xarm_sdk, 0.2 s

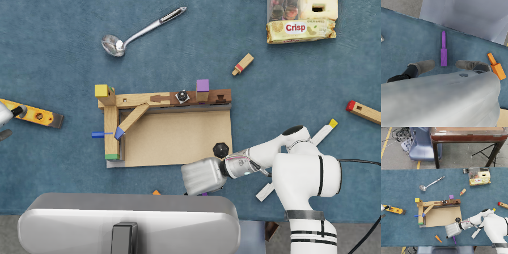R 222 -77 50, -33 -9 -94, -27 96 0, 38, tips 3 96 121, -9 129 148, -17 78 93, -35 75 87, -51 83 81. L 374 367 214, -1 -28 -96, 74 -64 18, 37, tips -1 88 123, 19 121 151, 18 81 75, 34 84 74, 51 87 68. Camera 226 -42 1136, 15 0 -99, 0 -100 0
right.set_servo_cartesian([221.9, -77.5, 49.6, 179.9, -19.9, -164.2])
right.set_gripper_position(303)
right.move_thumb(3.3, 96.2, 120.9)
right.move_index(-9.2, 129.2, 148.0)
right.move_middle(-17.3, 78.4, 92.9)
right.move_ring(-34.6, 74.8, 87.4)
right.move_little(-51.3, 83.2, 81.4)
left.set_servo_cartesian([374.1, 366.5, 213.5, 169.1, 12.5, 46.9])
left.set_gripper_position(312)
left.move_thumb(-0.8, 87.5, 123.5)
left.move_index(19.1, 121.3, 150.9)
left.move_middle(18.2, 80.5, 75.1)
left.move_ring(33.8, 83.6, 73.5)
left.move_little(50.9, 86.5, 68.4)

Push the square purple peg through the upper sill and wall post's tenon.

right.set_servo_cartesian([220.6, -78.4, 33.7, 179.8, -19.9, -164.1])
right.set_gripper_position(289)
right.move_thumb(3.4, 96.2, 120.8)
right.move_index(-9.2, 128.8, 147.9)
right.move_middle(-17.4, 78.4, 93.1)
right.move_ring(-34.5, 74.8, 87.3)
right.move_little(-51.3, 83.2, 81.3)
left.set_servo_cartesian([374.1, 366.5, 213.4, 169.2, 12.6, 46.9])
left.set_gripper_position(357)
left.move_thumb(-0.9, 87.9, 122.8)
left.move_middle(18.3, 80.4, 75.2)
left.move_ring(33.8, 83.6, 73.4)
left.move_little(50.8, 86.6, 68.2)
